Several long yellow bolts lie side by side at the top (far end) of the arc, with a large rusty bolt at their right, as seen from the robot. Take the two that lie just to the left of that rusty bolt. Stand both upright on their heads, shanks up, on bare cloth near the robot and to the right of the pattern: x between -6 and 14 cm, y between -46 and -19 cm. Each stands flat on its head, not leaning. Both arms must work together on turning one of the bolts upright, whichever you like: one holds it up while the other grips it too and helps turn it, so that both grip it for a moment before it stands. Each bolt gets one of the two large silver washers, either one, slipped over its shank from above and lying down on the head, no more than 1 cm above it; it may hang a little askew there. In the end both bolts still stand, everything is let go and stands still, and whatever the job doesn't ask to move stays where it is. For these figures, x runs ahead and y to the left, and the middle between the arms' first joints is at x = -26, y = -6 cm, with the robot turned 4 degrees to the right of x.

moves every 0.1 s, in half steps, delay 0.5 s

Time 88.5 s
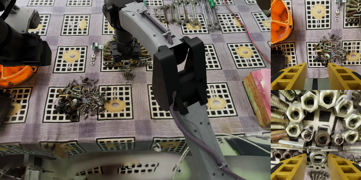C562 R494637353498600504599501516037 L439593319500595532600499503034

hold
hold
hold
hold
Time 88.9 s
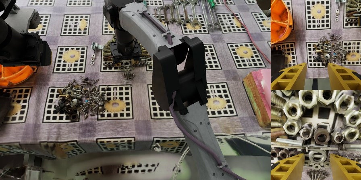C562 R495637352499600502599501516038 L439593319500595532600499503034

R502500498
R503506497498500500500
R503510495
R504516493497500497500
R506520493495500497500
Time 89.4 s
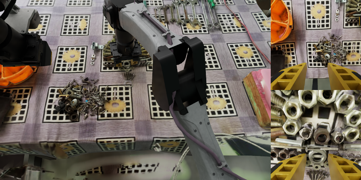C562 R495637352499600502599501516034 L439593319500595532600499503034

R506526491493500496500
R506528491493500496500
R506534491493500496500
R500500500500500500500
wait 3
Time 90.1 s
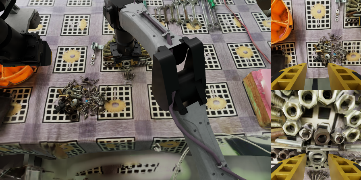C562 R495638352499600502599501516034 L439593319500595532600499503034

R500502500500500500489
R500502500500500500489
R500502500500500500494
R500502500500500500495
R500502500500500500495
R497462505507500504505
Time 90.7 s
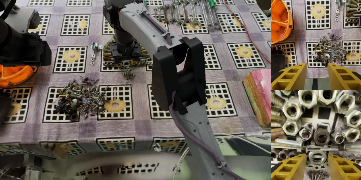C562 R495638352499600502599501516029 L439593319500595532600499503034

R495422511515500507500
R493390515522500511500
R492356519529500515500
R492322517537500519500
R493308513538500521500
R525354506528502514500
R555408502517504508500
R601452488506506501500
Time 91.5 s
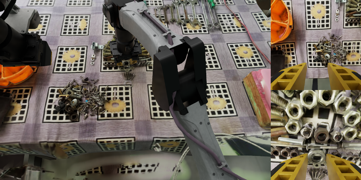C562 R494632352497600505599502516029 L439593319500595532600499503034

R643472483500508498500
R659474466500508498500
R652466454504504501500
R638472435504500501500
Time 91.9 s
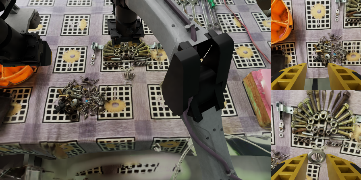C562 R495611354489597520598507516029 L439593319500595532600499503034

R626482424502500502500
R617498409500500502500
R610508402500500502500
R589510405
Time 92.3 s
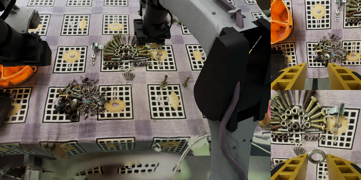C562 R520612351494598518600504507029 L439593319500595532600499503034

R570508415503498505500
R533508452502494502500
R508510483500492500500
R492514506500490500500
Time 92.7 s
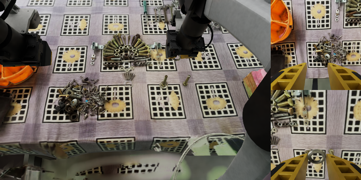C562 R542614337496599516600503502029 L439593319500595532600499503034

R492524508497490497500
R492524508495492497500
R492514510498492498500
R495498511502494498500
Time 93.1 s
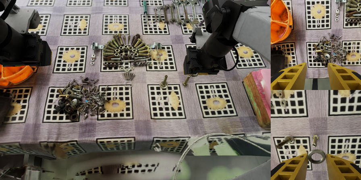C562 R550616329497599516600503501029 L439593319500595532600499503034

R497488512506496499500
R499486512506496499500
R498488510506496499500
R498488510506496499500
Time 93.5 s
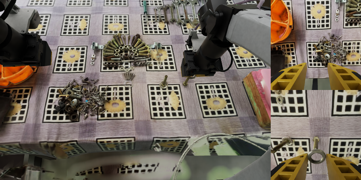C562 R549622329497599511600503503029 L439593319500595532600499503034

R498488508506496499500
R498488508504496499500
R498488508504496499500
R498488508506496499500
R499488506504496499500
R499490506504496499500
R499490506504496499500
R499490506504496499500
R499490506504496499500
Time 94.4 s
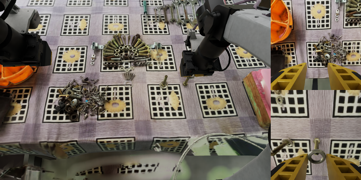C562 R549622330497599512600502503029 L439593319500595532600499503034

R499490506504496499500
R499490506
R499490506
R499490504
R499492504
R500492502
R500492502
R500492502
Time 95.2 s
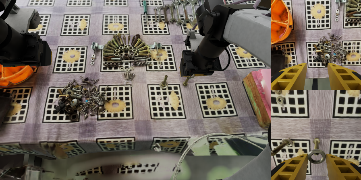C562 R549621330498599512600502504029 L439593319500595532600499503034

R500492502
R500492502
R500492502
R500498500
R500504498500500500500
R500510492496500499500
R501516488494500501500
R501518488492500500500
R501524486492500500500
R501530486490500500500
R501534486488500499500
